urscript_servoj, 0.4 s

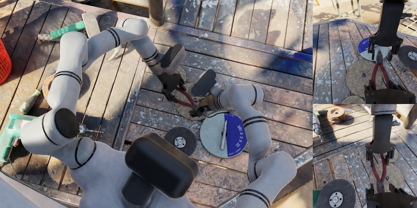R joints 73 109 -116 -44 -106 -70 132, 388 51 115, 1 39 -92, 100 -6 -1, 50. L joints -51 -86 131 40 65 67 -90, 396 137 97, 2 -57 -82, -100 -4 1, 50. Camera -74 -106 1360, 29 21 -93, 58 -81 0
servoj([1.2816, 1.9097, -2.0232, -0.7752, -1.8493, -1.2304, 2.3087]) # right
rq_move(58) # right
servoj([-0.8918, -1.4941, 2.2817, 0.7067, 1.1335, 1.1645, -1.5674]) # left
rq_move(57) # left

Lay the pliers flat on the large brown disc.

servoj([1.2990, 1.9484, -2.0254, -0.7048, -1.8537, -1.1943, 2.2753]) # right
rq_move(54) # right
servoj([-0.8953, -1.4957, 2.2810, 0.7033, 1.1311, 1.1668, -1.5666]) # left
rq_move(219) # left
